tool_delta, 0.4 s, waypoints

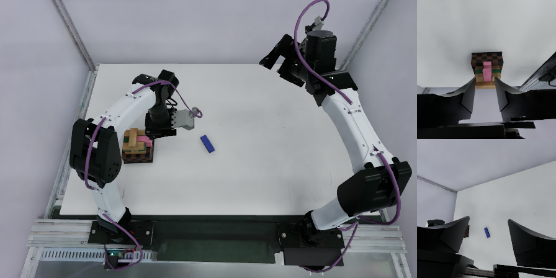R 201 618 598, -27 46 85, 85 53 -2, 92. L -195 818 483, 0 100 2, 4 2 -100, 47. Camera 945, 0 87 49, 100 1 0

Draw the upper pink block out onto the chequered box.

R500500500 L498504527498500498501
